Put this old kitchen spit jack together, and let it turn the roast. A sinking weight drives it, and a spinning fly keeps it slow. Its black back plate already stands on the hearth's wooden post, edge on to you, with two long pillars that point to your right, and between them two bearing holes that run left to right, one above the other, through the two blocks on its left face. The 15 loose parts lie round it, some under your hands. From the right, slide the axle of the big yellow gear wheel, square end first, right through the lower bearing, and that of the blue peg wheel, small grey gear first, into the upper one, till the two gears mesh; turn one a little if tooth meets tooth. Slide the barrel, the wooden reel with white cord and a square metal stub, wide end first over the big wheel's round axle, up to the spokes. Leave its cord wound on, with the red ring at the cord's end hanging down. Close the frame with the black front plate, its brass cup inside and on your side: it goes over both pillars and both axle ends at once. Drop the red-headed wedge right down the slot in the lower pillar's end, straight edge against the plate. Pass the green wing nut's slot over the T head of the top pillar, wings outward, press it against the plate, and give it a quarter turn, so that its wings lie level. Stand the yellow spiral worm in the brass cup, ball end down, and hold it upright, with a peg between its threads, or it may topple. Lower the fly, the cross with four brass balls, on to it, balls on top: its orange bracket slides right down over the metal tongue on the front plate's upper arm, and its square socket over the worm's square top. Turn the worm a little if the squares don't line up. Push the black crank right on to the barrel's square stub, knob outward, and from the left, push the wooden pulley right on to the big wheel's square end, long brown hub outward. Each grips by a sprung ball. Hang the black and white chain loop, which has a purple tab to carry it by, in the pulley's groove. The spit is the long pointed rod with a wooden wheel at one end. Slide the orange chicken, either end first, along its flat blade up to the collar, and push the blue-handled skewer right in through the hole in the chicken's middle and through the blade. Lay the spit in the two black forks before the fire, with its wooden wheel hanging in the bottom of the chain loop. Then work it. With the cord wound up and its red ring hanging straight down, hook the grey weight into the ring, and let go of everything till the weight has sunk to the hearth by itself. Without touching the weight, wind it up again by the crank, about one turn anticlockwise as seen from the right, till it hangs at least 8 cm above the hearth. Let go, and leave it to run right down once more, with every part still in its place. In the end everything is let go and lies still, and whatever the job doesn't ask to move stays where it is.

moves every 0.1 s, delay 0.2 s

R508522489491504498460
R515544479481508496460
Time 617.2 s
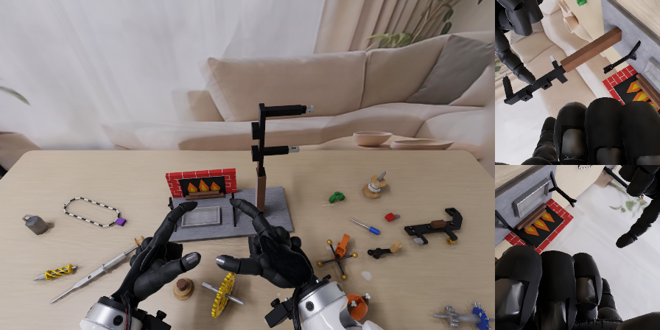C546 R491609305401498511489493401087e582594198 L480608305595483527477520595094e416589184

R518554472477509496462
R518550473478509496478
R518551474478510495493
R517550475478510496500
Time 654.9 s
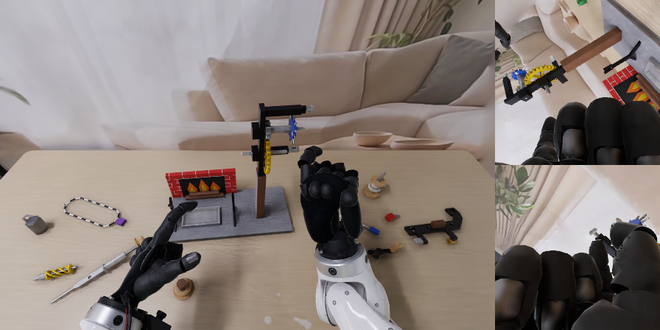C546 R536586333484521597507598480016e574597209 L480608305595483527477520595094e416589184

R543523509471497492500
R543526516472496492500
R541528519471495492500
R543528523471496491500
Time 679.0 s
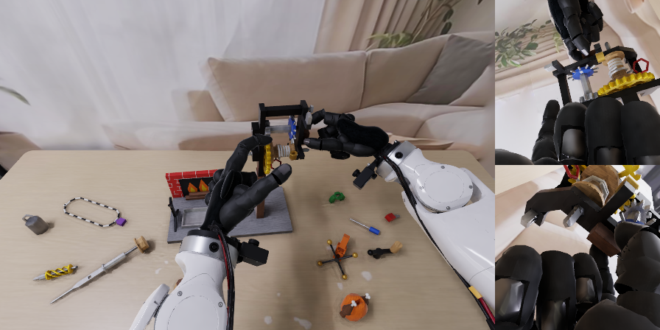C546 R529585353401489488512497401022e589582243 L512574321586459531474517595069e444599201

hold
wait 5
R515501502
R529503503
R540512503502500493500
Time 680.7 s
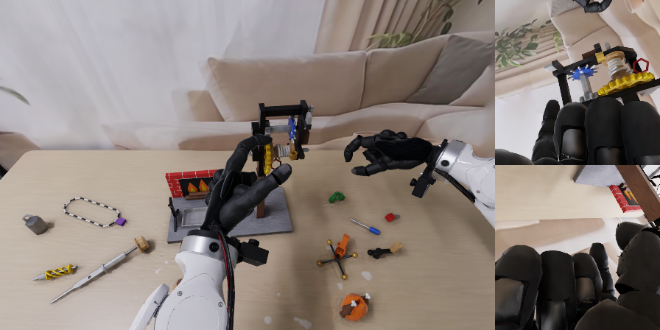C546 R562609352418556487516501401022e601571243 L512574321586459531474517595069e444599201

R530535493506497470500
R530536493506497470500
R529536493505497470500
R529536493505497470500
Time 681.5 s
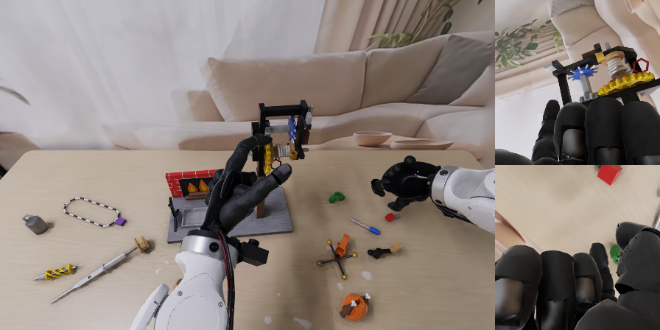C546 R591638349496600500524501403022e607568237 L512574321586459531474517595069e444599201

R499509495499498497500
R497500499
hold
hold
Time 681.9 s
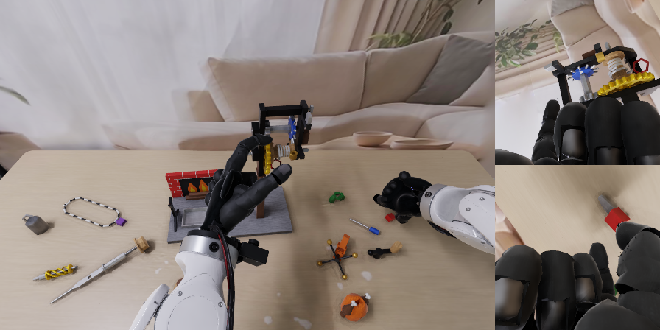C546 R595644348510599502526500403022e607569236 L512574321586459531474517595069e444599201

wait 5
R501503500
R502506500500499501500
R502506500
R503505500
R502506501500499500500
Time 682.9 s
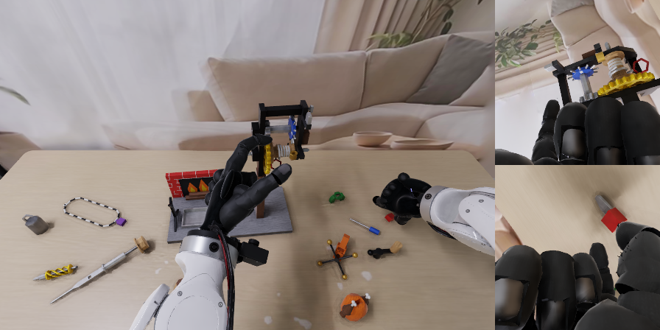C546 R595646347509600502527499404022e607569236 L512574321586459531474517595069e444599201

R502505501
R502505501500499501500
R502505502
R502505501
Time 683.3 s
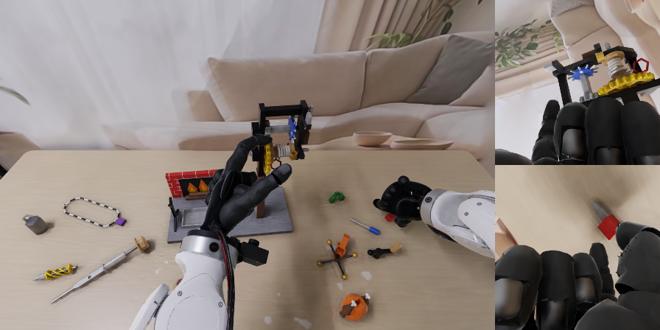C546 R596648347509600502529500404022e606570237 L512574321586459531474517595069e444599201

R501505501
R501506501501499500500
R501505501
R501505501
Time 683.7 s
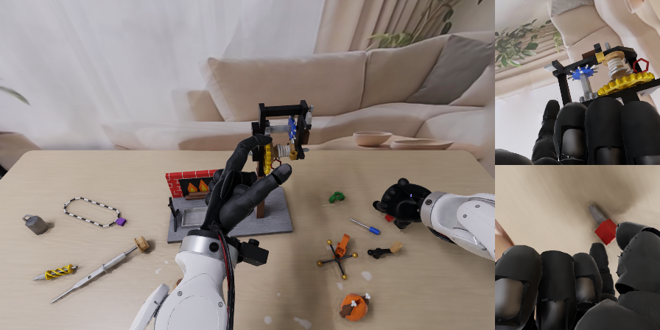C546 R596650347508600503530500405022e606570237 L512574321586459531474517595069e444599201

R501506502
R501504502
R501504502
R501505502
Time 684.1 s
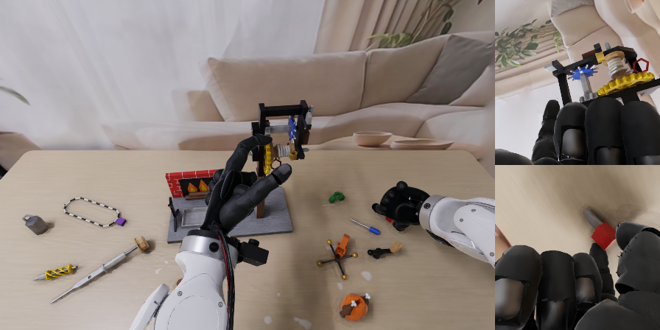C546 R596653347509600502530500405022e605571238 L512574321586459531474517595069e444599201

R501505501
R501502501
R500500500
hold
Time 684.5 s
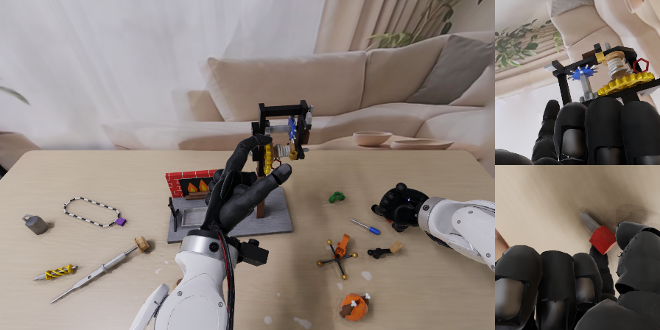C546 R597654347508600503530500405022e604572239 L512574321586459531474517595069e444599201

hold
hold
hold
R500500500500500500476
R500500500500500500476
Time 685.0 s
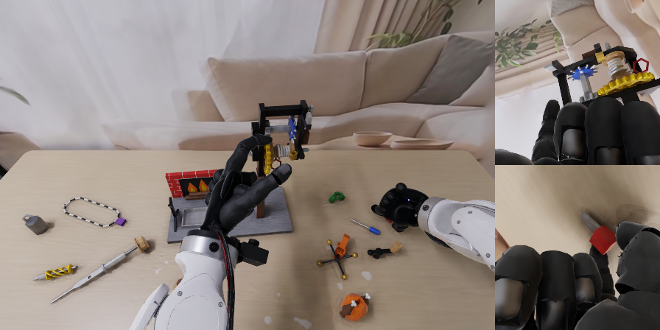C546 R597654347509600503530500405022e604572239 L512574321586459531474517595069e444599201

R500500500500500500490
R500500500500500500490
R500500500500500500490
hold
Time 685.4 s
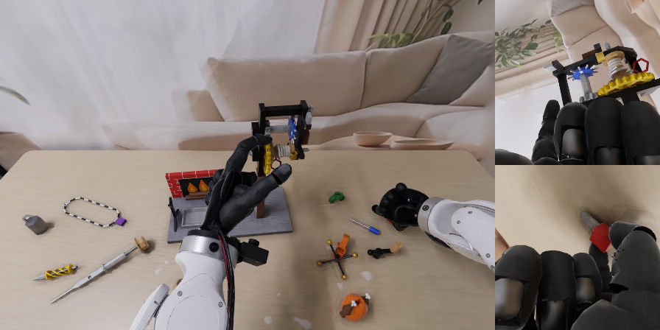C546 R597654347509600503530500405015e605571238 L512574321586459531474517595069e444599205

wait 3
R500485500 L497481511496505503500
R500470501 L495461521492510507500
R488458507498502508490 L490443527494512508500
R476456510496503516490 L491442527493512508500
R465455516494505522490 L490445530492513509500
R460456518492507527490 L490446532492514509500
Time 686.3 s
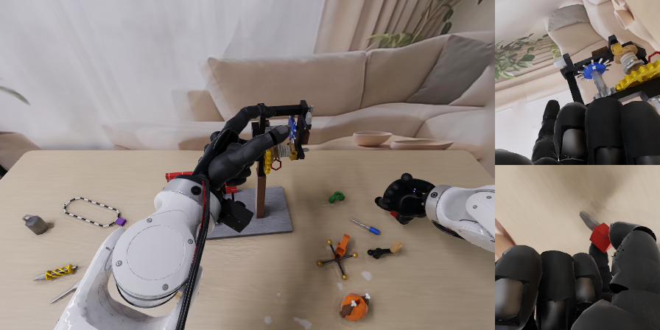C546 R591641347497600497527498404015e606569238 L511560330594473520488531594069e439597222

R455457520492508529490 L488464539490516511500
R459459519491508528490 L488480543488518513500
R458459518491508529490 L486507545487516514500
R458459519491508529490 L487524543488516513500
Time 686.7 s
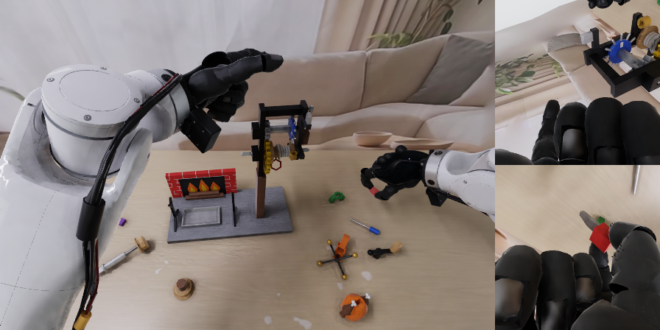C546 R573625353456589486518493402015e602569245 L508547344599490498507547588069e431583252

R458460518491508528490 L490538540487516512500
R458460518491508529490 L489539539486515512500
R458460517491508529490 L493522523491508507500
R458461517490508529490 L497504509497501502500
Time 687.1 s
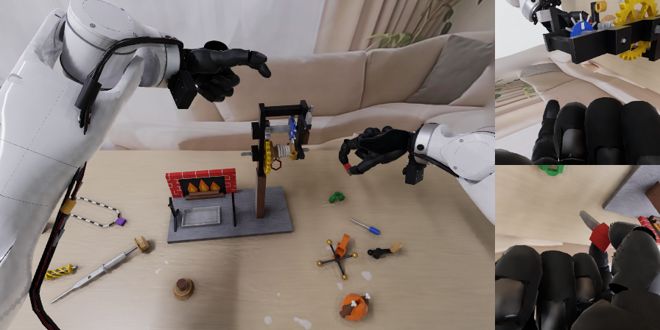C546 R554608360421559482511485402015e593570253 L504561359596504473518564575069e428565269

R458464515491507526490
R460468514492507524490
R465479507496504515490
R468489501499501507490
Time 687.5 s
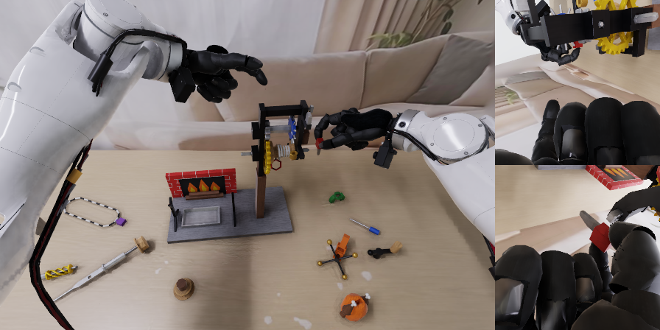C546 R537594366403522486508474404015e585573257 L503562362596506473517566573069e430558273

R482495500
R494497500
hold
hold
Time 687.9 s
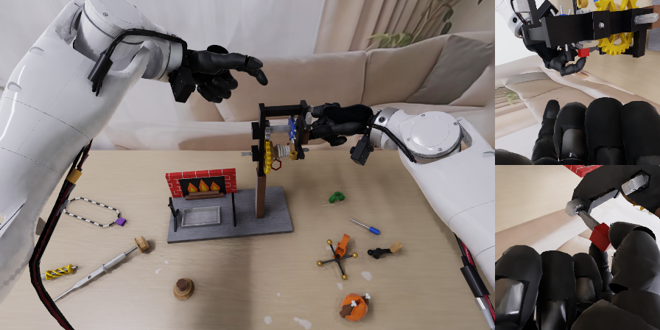C546 R529592366402516486509473404015e581575258 L504562361596505472517567573069e430558273

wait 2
R499500500502499498490
R497501500504496497490
R497504500503497498490
R498506501
R499507499
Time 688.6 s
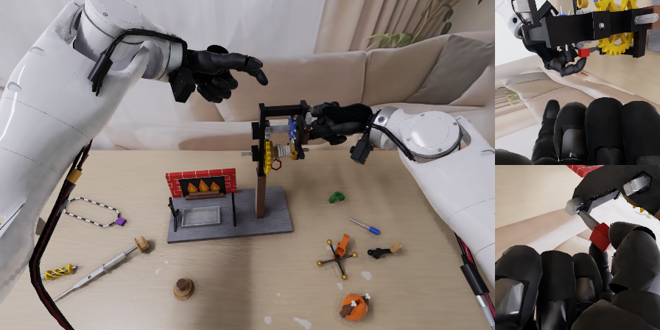C546 R528592366403519484511477403015e581574258 L504562361596505472517567573069e430558273

R499507499
R499507499
R499507500
R499506499
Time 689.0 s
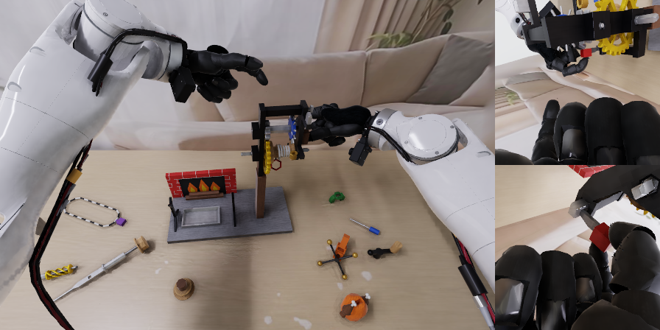C546 R528593366403518484511477403015e581574258 L504562361596505472517567573069e430558273

R500500500500500500490
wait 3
R499499499501499498490
R498497498501498497490
R499498499
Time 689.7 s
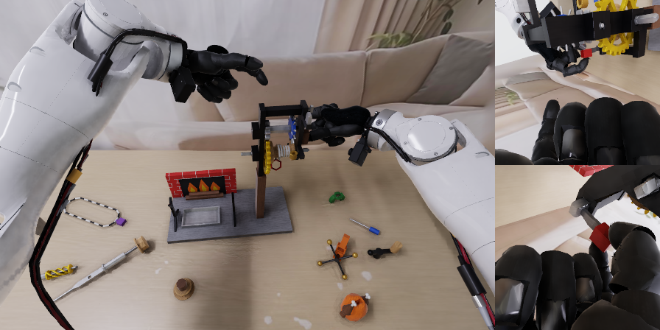C546 R528593366403519484511478403015e581574259 L504562361596505472517567573069e430558273

R500501500
hold
R500502500
R500503500
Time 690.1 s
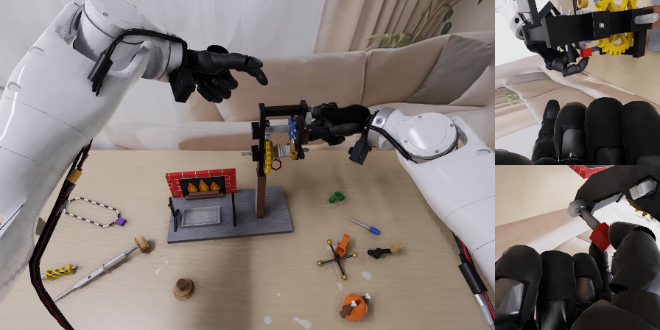C546 R528593366404520483512478403015e581574259 L504562361596505472517567573069e430558273

R500504500
R499505500
R499506500
R499507499
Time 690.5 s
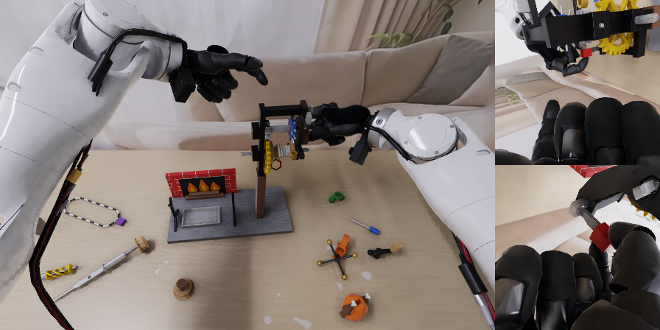C546 R528593366403520484512479403014e581574259 L504562361596505472517567573069e430558273

R499508499
R499508499
R500500500500500500490
hold
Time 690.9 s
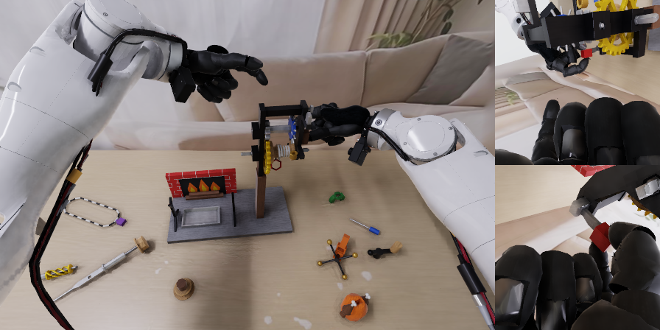C546 R528593367403520484512480403014e581574259 L504562361596505472517567573069e430558273

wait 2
R500499498501500499491
R500497497501501498491
R500499498
R500501500
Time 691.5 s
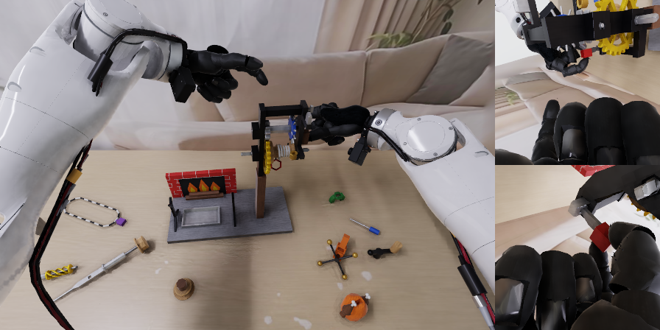C546 R528593366403521484511480403014e581574258 L504562361596505472517567573069e430558273

hold
R500502500
R500503500
R500504500
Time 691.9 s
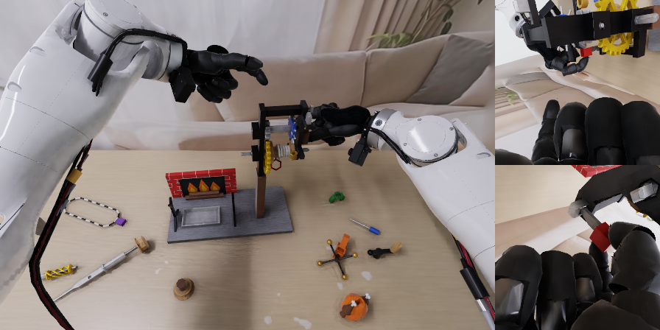C546 R528593366403521485511481403014e581575258 L504562361596505472517567573069e430558273

R500505500
R500506500
R500508500
R500500500500500500491
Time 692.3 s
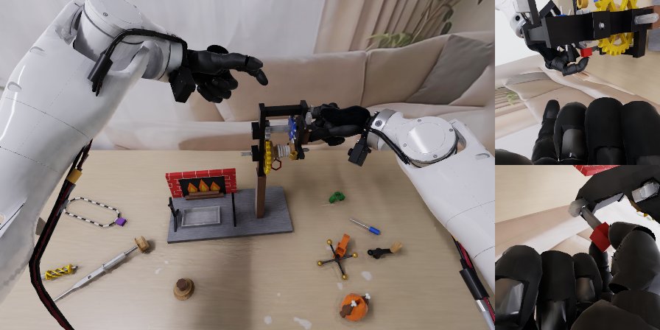C546 R528593366403521485511482402014e581575258 L504562361596505472517567573069e430558273

R500500500
hold
hold
hold
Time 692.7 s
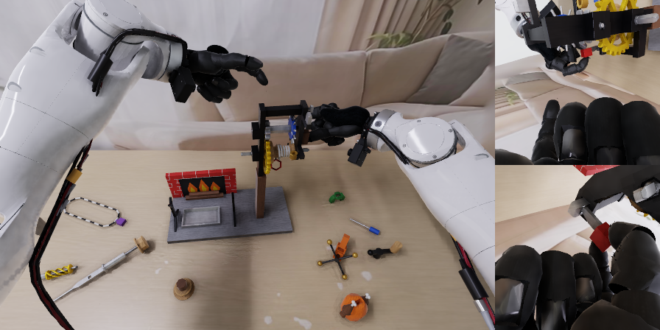C546 R528593366403521485511482402014e581575258 L504562361596505472517567573069e430558273

R500499501501501500491
R501497502502501499491
R501499501
R500500501
R500500501
R499501500
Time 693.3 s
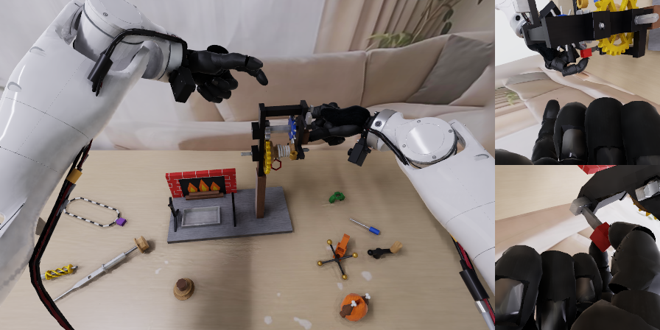C546 R528593366403522486510483402014e581575257 L504562361596505472517567573069e430558273

R499502500
R499503500
R499504500
R499506500
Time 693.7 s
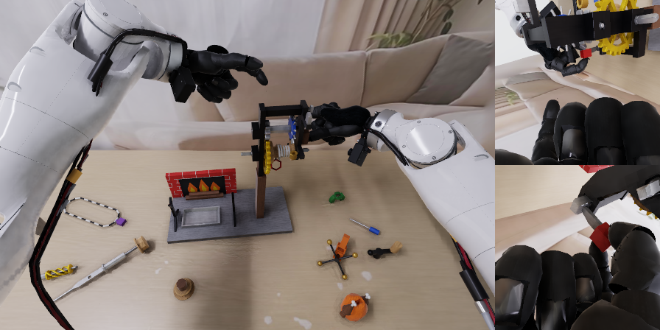C546 R528593367403522486510483402014e581575257 L504562361596505472517567573069e430558273

R499507500
R500500500500500500491
R500500500
hold
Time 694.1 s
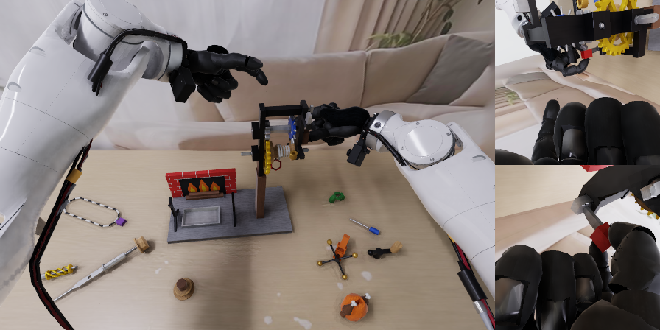C546 R528593367403521487510484402014e581576257 L504562361596505472517567573069e430558273

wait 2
R500499499502502500491
R501497498505503499491
R501498498503502500491
R501499499
R500501500
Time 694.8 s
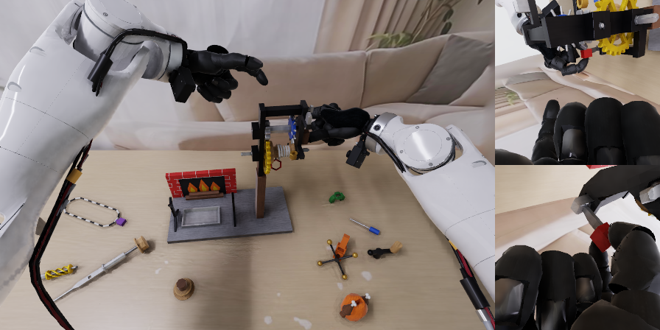C546 R528593366403523490507488401014e582577255 L504562361596505472517567573069e430558273

hold
R500502500
R500503500
R500504500
R500505500
R500507499
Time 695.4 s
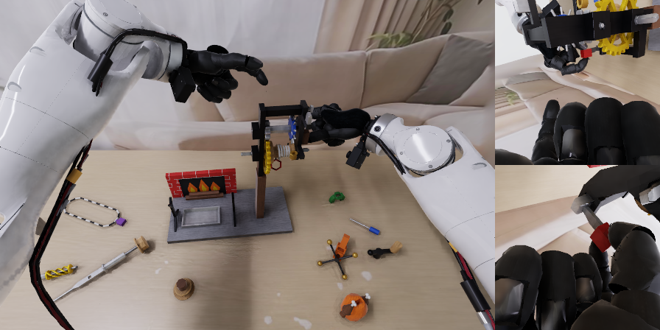C546 R528593366403522490507488401014e582577255 L504562361596505472517567573069e430558273

R501508499
R501508499
R500500500500500500491
hold
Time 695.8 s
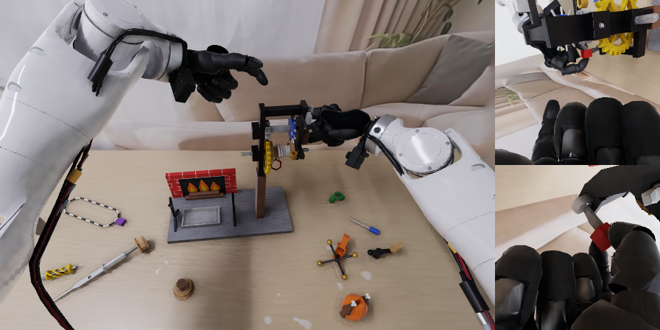C546 R528594367403521490507489401014e582578255 L504562361596505472517567573069e430558273

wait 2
R499499499502501500491
R498497498503503500491
R498498498502502500491
R498499498
R500501500
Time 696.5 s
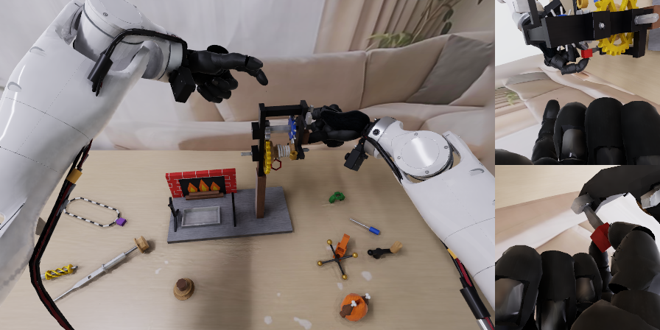C546 R527593366403522493505491400014e582579253 L504562361596505472517567573069e430558273

R500502500
R500502500
R500503500
R500504500
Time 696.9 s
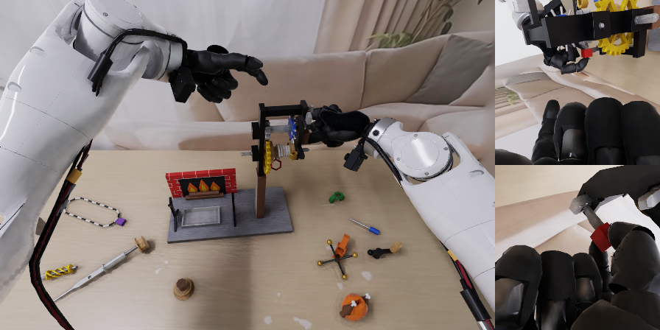C546 R527593366403522493505492400014e582579253 L504562361596505472517567573069e430558273

R499505499
R499506499
R499508499
R499507499
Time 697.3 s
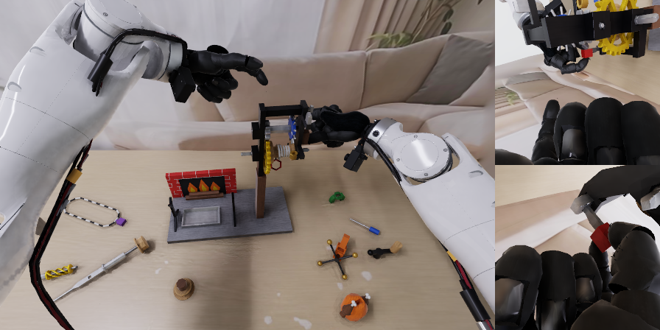C546 R527593366403522494505493400014e582579253 L504562361596505472517567573069e430558273

R500500500500500500491
hold
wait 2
R503494500 L490500491493498489460
R506487500 L481500481486496477460
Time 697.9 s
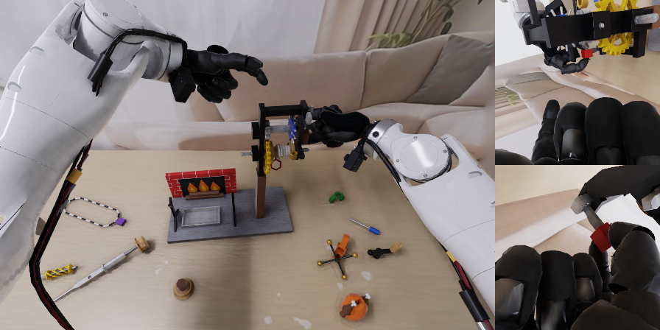C546 R527594366402521494505493400014e582579253 L504562361596505472517567573069e429561271

R519487502 L473506479483494473475
R531487505 L474505478482495472491
R536482489508504501491 L474505477482496473500
R533475472515508501491 L473507477482496474500
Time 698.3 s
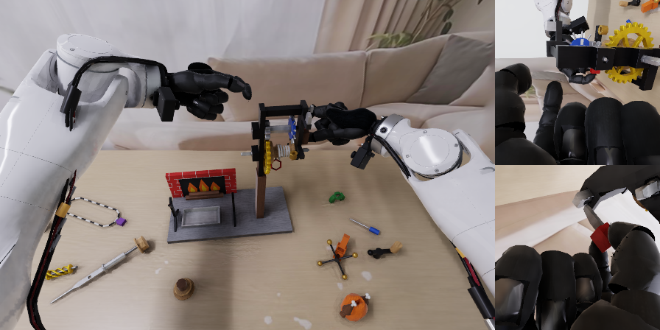C546 R534591366403522492506492400014e586579249 L496561353591464481540571558019e426572263

R516474454520509501491 L470514478479500475500
R503474445522509501491 L467520478478504476500
R485479441522509502491 L463531484477511483500
R475483443522509502491 L462539487477518488500
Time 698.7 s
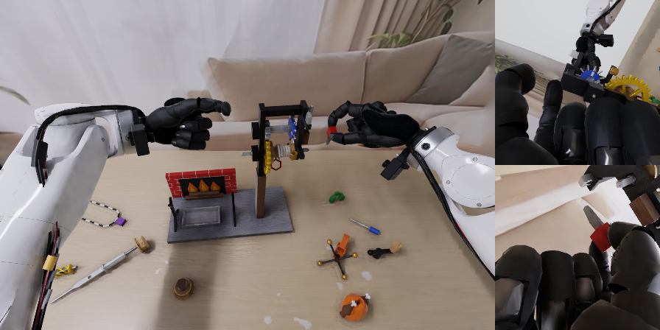C546 R543582351403521511493518402014e593584231 L485564343571430496566565538019e425581254

R465487444521508502491 L467542486478520490500
R464489447520509502491 L474544481478521490500
R460491450519508503491 L493539467479514489500
R457494452518507503491 L502545451477511489500e481514474
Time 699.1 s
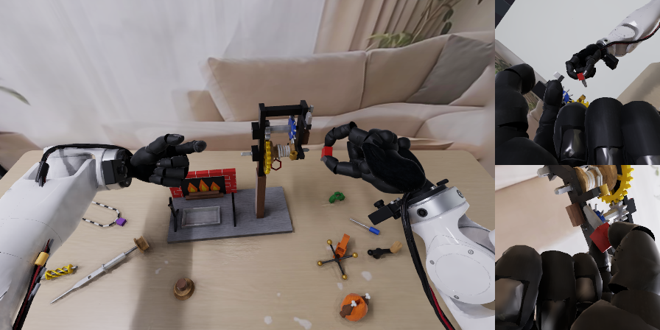C546 R531577329406515532479548415014e589591207 L473577335554416500584554499019e420579254

R453497456516506503491 L518544442479506490500
R451500459515506503491 L532526441483502489500
R449503464513505503491 L531516441485500487500
R447508468511504503491 L529515441485499487500
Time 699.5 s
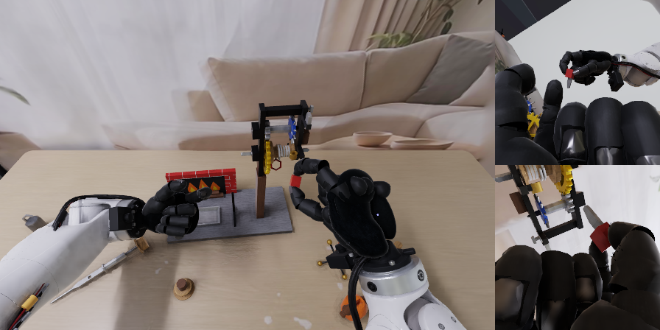C546 R513576311410504544470569434014e577594193 L479590316539410521591535479019e416584243

R446508470510505503491 L518510464491499492500
R445509471510505503491 L506504486497500497500
R467506483506502502491 L499498501e495497502
R489503496 Le495497503
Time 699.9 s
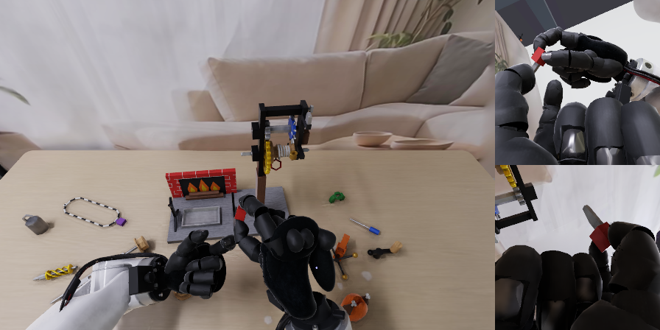C546 R491579298414494551464578449014e565596190 L486594301529410533595521476019e416592226

R502498501
R502498501
R502498501
R501499501
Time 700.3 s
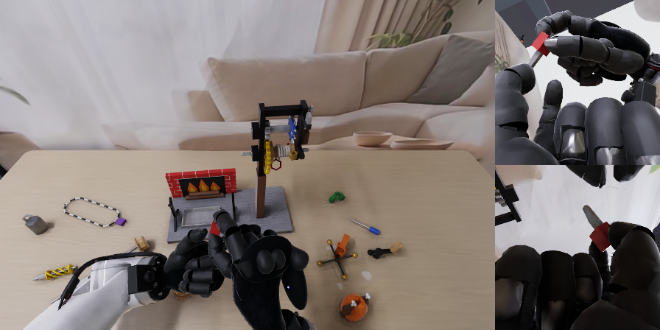C546 R488580297414493551464578449014e561597190 L486594301528410533595521476019e416592226

hold
hold
hold
hold
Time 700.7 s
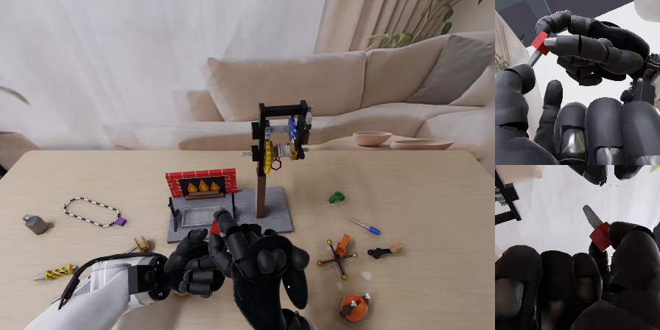C546 R488579297414493551463578450014e561597190 L486594301528410533595521476019e416592226

hold
L504491504500499498500
L508483508499499497500
L508480507499500497500
L506483506499500498500
L504485505
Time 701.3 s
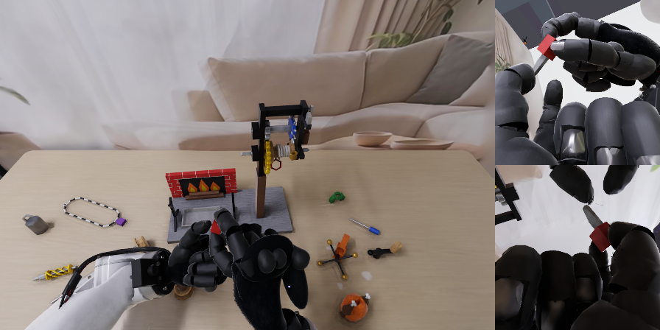C546 R488579297414493551463578450014e561597190 L489589303526409534595518476019e417592226

L504487505
L502492503
L500497501e496498502
Le496498502
